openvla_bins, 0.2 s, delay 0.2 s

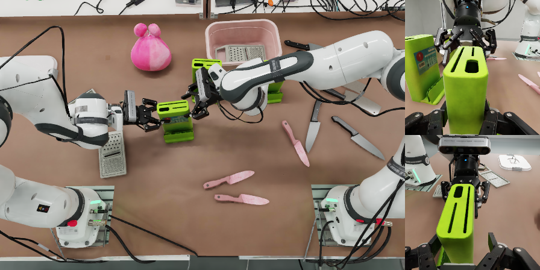R -71 -111 957, -79 31 53, -15 -93 32, 75. L -147 -80 981, 93 -4 37, 17 93 -32, 49. Camera 1035, -1 -32 -95

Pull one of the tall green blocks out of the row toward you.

128 128 128 128 128 128 228 128 128 128 128 128 128 27
